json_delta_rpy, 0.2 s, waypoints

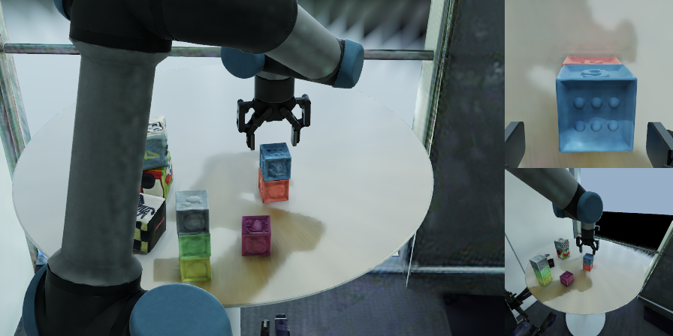R 592 -107 134, 0 0 -100, 19 -98 0, 75. Camera -562 -97 873, 82 2 -57, 3 -100 0

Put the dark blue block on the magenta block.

{"arm": {"position": {"x": 0.4, "y": -0.2, "z": 0.1}, "rotation": {"roll": 0.0, "pitch": 0.1, "yaw": 0.0}}}
